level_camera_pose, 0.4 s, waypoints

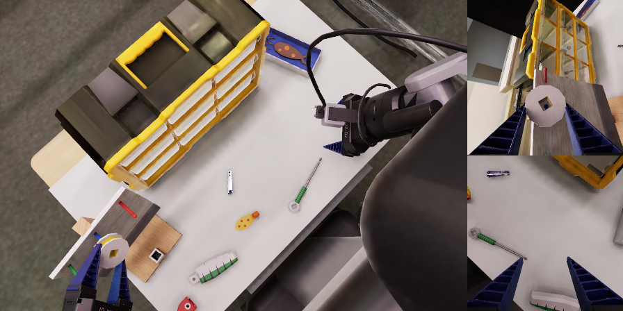R 212 921 237, -51 86 4, 6 0 100, 66. L -198 692 -26, 8 33 94, 44 84 -33, 54. Camera 1016, 0 98 19, 100 0 0
R553730309449586504506500600066 L451673243508533594544584467054

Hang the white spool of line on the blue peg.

R553730309449586504506500600067 L448675246508533594543584467013
